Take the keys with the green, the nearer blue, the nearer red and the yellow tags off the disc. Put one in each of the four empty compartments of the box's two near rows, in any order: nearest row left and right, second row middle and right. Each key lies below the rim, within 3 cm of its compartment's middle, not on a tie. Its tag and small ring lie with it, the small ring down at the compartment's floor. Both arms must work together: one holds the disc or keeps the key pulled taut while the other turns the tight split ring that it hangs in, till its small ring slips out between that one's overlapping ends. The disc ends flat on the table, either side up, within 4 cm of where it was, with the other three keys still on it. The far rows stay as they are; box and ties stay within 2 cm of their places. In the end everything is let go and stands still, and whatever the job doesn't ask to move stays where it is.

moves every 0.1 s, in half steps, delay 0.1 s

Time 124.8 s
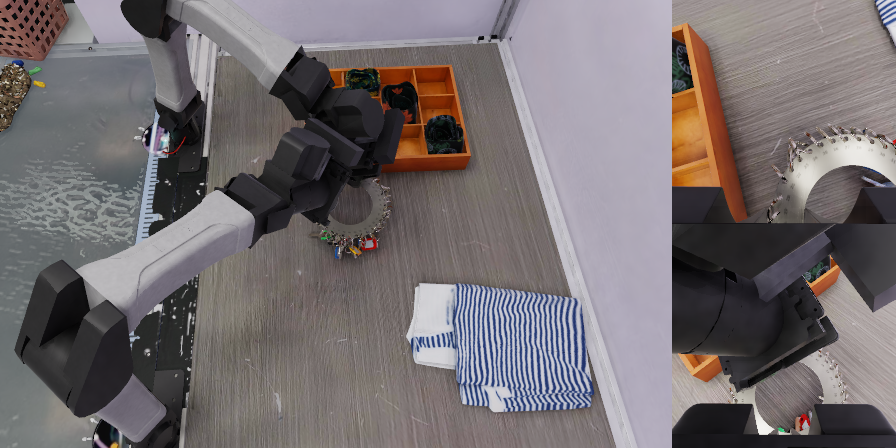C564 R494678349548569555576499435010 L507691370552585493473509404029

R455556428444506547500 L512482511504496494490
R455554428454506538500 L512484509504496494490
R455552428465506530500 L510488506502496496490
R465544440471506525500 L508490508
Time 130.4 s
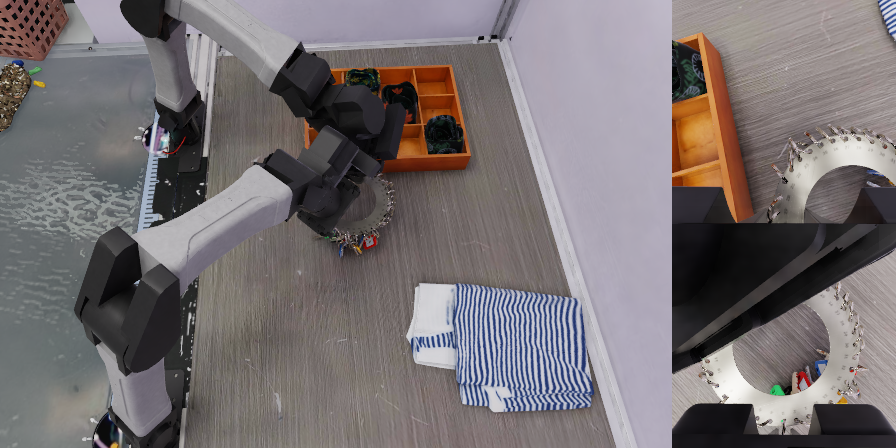C564 R491690342529590531574499433010 L508688371554584496475511404028

R496506496
R496504496
R494504496
R494504496
R494504496
R496504496
R496504496
R496504496
R496504496
R496504496
R496502496
R496502496
R496502496
R496502496
R496502496
R496502496
R496502496
R496502498
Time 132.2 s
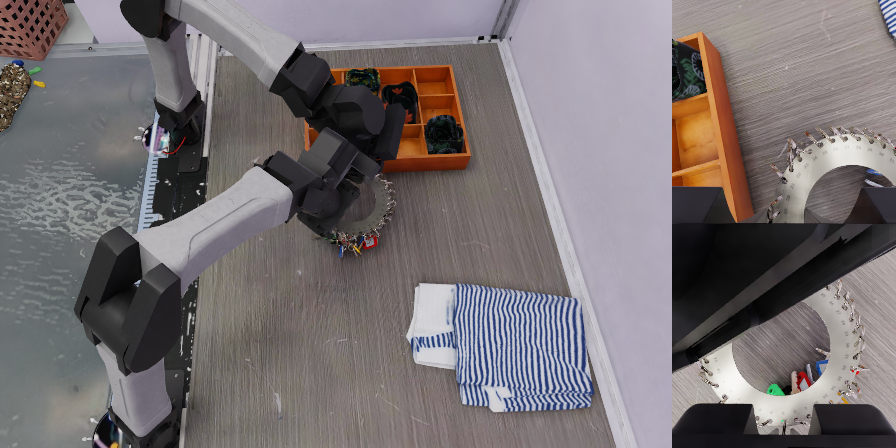C564 R491691342529590531574499433010 L508688371554584496475511404028

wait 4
R496498496
R492498494
R492498494
R494494496
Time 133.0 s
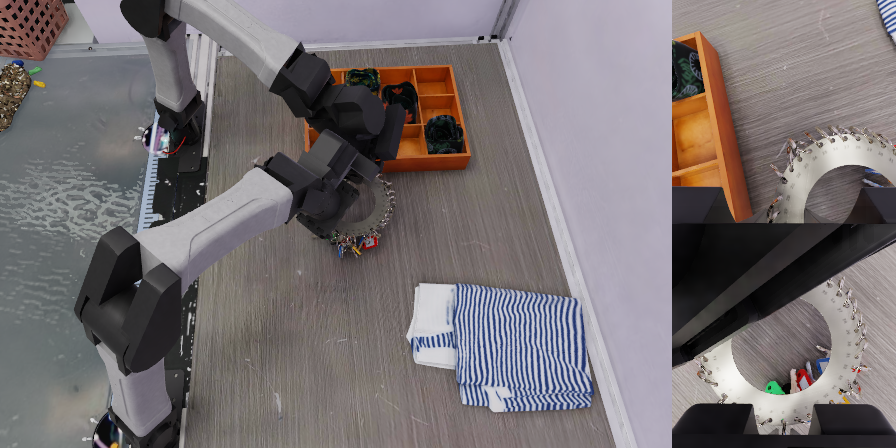C564 R490692341528591530575499433010 L508688371554584495475510404028

R500484502 L504500504
R504482506 L504500504
R504482506 L504500504
R504482506
R504482506
R504482506
R504482506
R504482506
R504484506
R504482506
R504484506
R504484504
R504484506
R504484506
R504484504
R504484506
R504484504
R504484504
R504484506
R504484506
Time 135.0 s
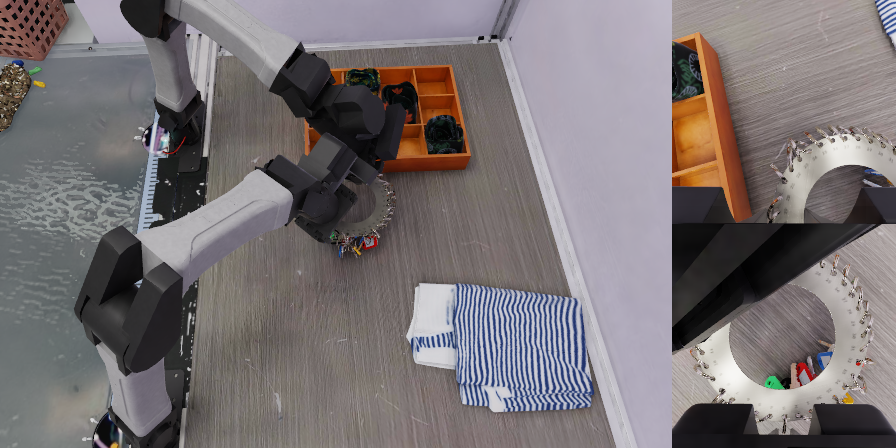C564 R490693340527592529575499433010 L508688371554584495475510404028

R504484504
R504484504
R504484506
R504490506504500498495
R506496506504500498495
R506498506504500498495
R506496506
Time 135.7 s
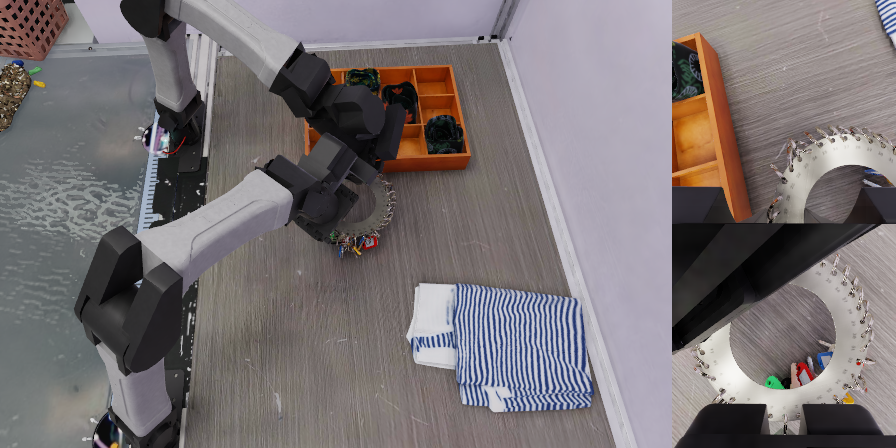C564 R490693340527592529575499433001 L508688371554584495475510404028

R506496506
R506496506
R506496506502502496506
R506496506
R506496506
R506496508
R506496508
R504492506512500491500
R504490506521500481500
R504488506529500475500
R506486508531500473500
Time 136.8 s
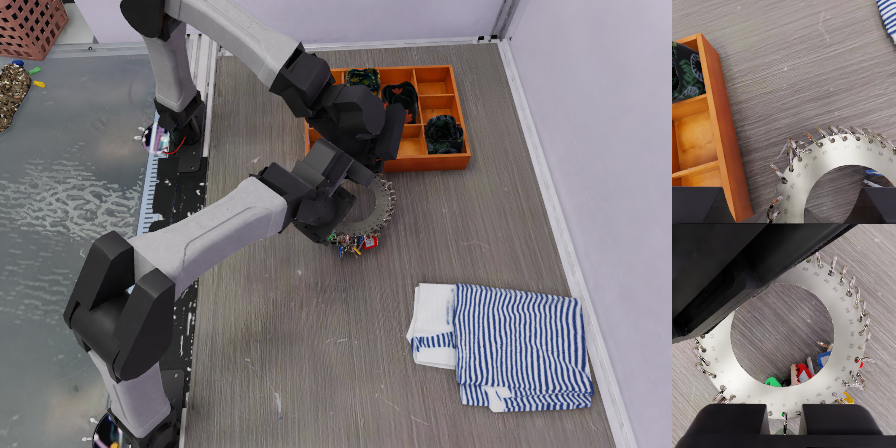C564 R489693340531589534575499433001 L508688371554584495475511404028

R509488512533500472500
R511490517533500470500
R513488517533500470500
R513484515533502470500
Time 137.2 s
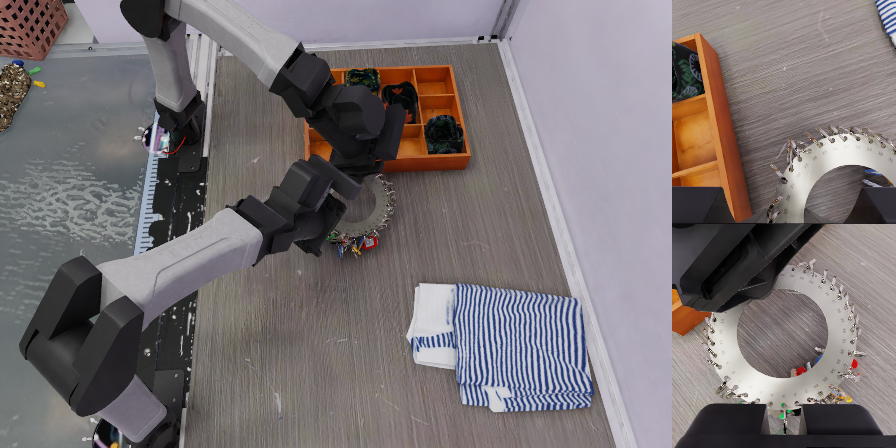C564 R489693339540580545574500433001 L508688371554584495474511404028

R515482515534502468500
R513480515534502468500
R515480513534502468500
R515480515534502468500
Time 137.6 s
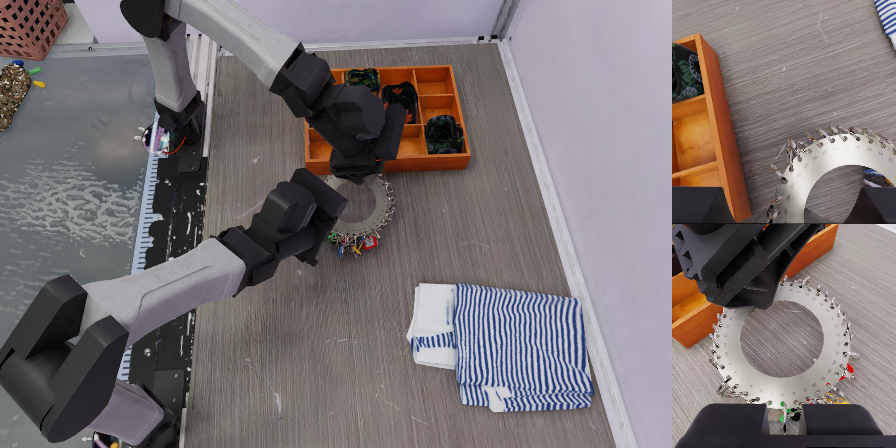C564 R489693339550566556574501433001 L508688371554584495474510404028

R515478515536502466500
R515478515536502466500
R513476515536502464500
R513474515536502466500
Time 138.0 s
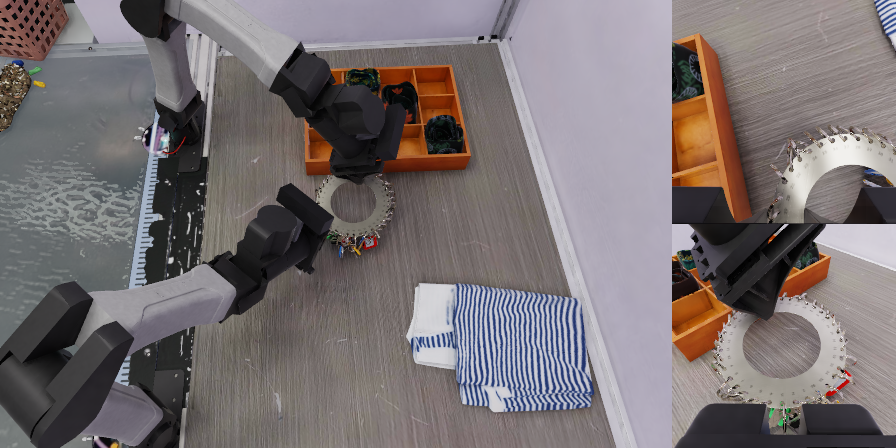C564 R490694339559548565574501433001 L508688371554584495474510404028

R515474515538502464500
R515476517538500466500
R513478515538502466500
R511472515538502464500
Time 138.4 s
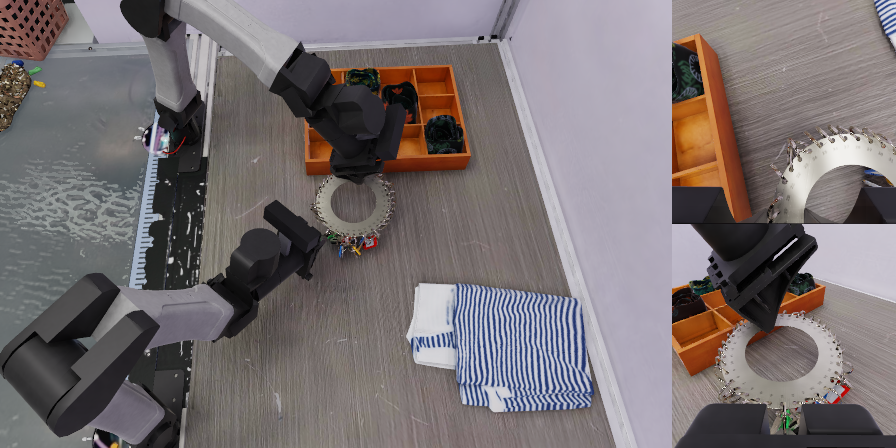C564 R490695340564530571574501433001 L508688371554584495474510404028

R511468513529502471500
R510466510521502479500
R508466508515500487500
R506470508513500489500
